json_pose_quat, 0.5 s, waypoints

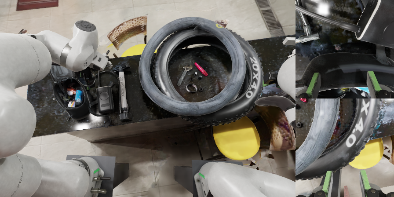R 356 -452 295, 17 0 -99, -1 -100 0, 44. L 427 329 98, -20 29 -94, -84 -55 1, 72. Camera 67 -5 907, 33 3 -94, 4 -100 -1
{"right": {"position": [0.356, -0.452, 0.295], "rotation": [0.001, 0.996, -0.004, 0.084], "gripper": 0.044}, "left": {"position": [0.427, 0.329, 0.098], "rotation": [0.080, -0.865, 0.469, 0.161], "gripper": 0.072}}

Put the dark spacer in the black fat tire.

{"right": {"rotation": [0.002, 0.996, 0.000, 0.084]}, "left": {"position": [0.437, 0.335, 0.069], "rotation": [0.082, -0.862, 0.476, 0.152], "gripper": 0.071}}
